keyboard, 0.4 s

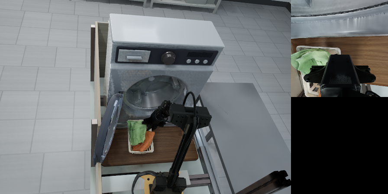R 180 849 512, -22 97 5, 97 22 9, 7. Camera 927, 15 77 62, 98 -19 0

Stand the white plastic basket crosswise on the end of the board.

> d44 f1 s17 k1 e15 x7
